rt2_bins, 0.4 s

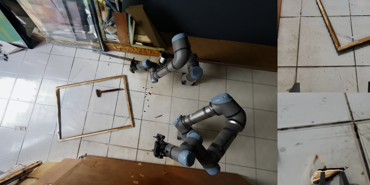R 674 -333 16, 57 -7 -82, -12 -99 0, 22. L 372 372 426, 46 0 -89, 0 -100 0, 87. Camera 505 205 1368, 3 -20 -98, -99 -14 0

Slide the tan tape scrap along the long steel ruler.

0 147 126 128 128 128 128 191 128 128 128 128 128 128 1
